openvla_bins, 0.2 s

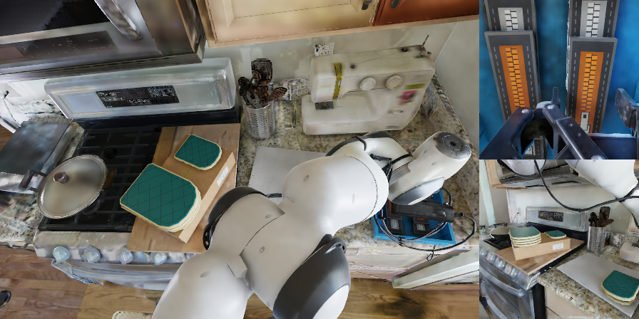R 489 130 806, 17 47 86, -97 -9 24, 60. Camera 847, -15 -53 -83

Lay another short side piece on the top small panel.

128 128 128 128 128 129 175
